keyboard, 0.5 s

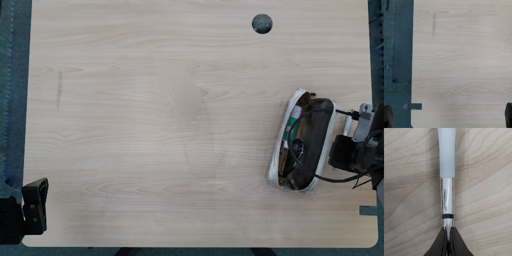R 329 835 27, 3 99 13, 96 1 -28, 5. L -272 548 -31, 0 88 47, 100 -1 2, 98. Camera 860, -1 100 10, 100 1 0

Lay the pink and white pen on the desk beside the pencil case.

R> r2 w2 z22
